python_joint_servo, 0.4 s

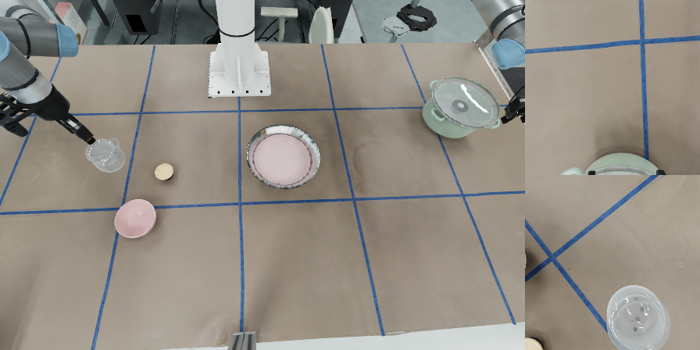R joints 54 -88 120 -90 124 85, 434 -449 193, 2 1 -100, -62 -78 -2, 55. L joints -89 -86 -100 -82 -131 4, 446 834 234, -6 9 -99, -6 -99 -9, 54. Camera 857 24 807, -41 6 -91, 6 100 3
right.servo_j([0.946, -1.534, 2.086, -1.567, 2.158, 1.484])
right.gripper.move(0.055)
left.servo_j([-1.556, -1.499, -1.737, -1.433, -2.283, 0.073])
left.gripper.move(0.054)

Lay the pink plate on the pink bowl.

right.servo_j([0.727, -1.250, 1.879, -1.332, 2.021, 1.568])
left.gripper.move(0.055)
